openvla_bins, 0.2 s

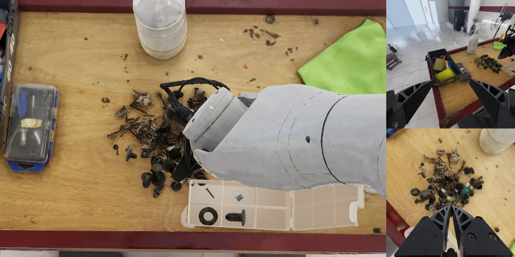R 12 35 873, -16 9 98, 65 -74 17, 2. L -436 80 688, 32 -56 76, 91 40 -8, 90. Camera 918, 0 -26 -96

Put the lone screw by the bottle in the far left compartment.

132 159 121 120 126 106 0 128 128 128 128 128 128 255
